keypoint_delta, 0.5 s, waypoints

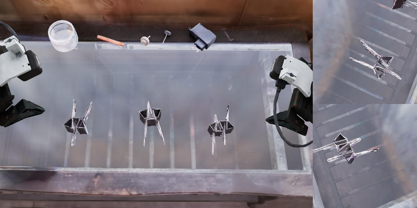R 263 691 295, -53 82 20, 36 1 93, 98. L -252 662 304, 52 82 24, 42 -1 -91, 98. Camera 877, 1 92 38, 100 -1 0

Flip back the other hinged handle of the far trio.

done
